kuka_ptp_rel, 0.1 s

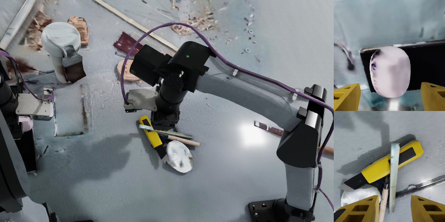R joints 54 128 117 -78 0 -28, 260 42 100, 1 2 -100, 99 -15 1, 29. L joints 18 97 63 -53 0 102, 283 403 51, 4 1 -100, -99 -10 -4, 59. Camera -26 197 697, 44 -26 -86, -12 -97 23

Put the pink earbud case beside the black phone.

R: GRIP(28.2)
L: PTP_REL {A1 0.09, A2 -0.02, A3 -0.02, A4 -0.03, A5 0.24, A6 0.13}
L: GRIP(59.9)
